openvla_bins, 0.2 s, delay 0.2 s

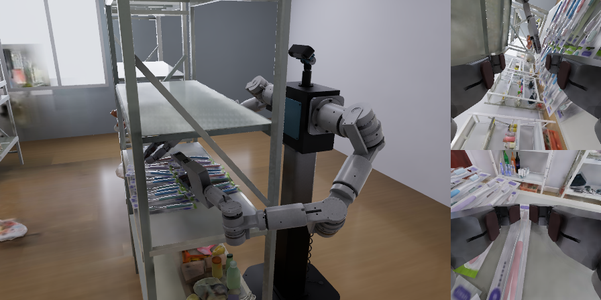R -457 62 1910, -67 69 -27, -59 -27 76, 21. L -196 70 1414, -49 -26 83, 21 89 40, 102. Camera 733, 0 -94 -34

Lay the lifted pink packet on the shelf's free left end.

121 122 123 128 128 129 51 128 128 128 128 128 128 255
